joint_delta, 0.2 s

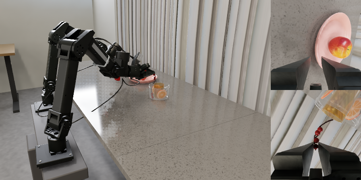R joints 33 107 64 33 29 -27, 496 -31 143, 98 6 -19, -15 83 -53, 9. L joints 2 105 71 -17 0 90, 479 284 53, 66 5 -75, 75 5 66, 23. Camera -31 -1004 457, 38 86 -34, 91 -41 0

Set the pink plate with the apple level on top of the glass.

R498502497532480489491 L500500500500500500501
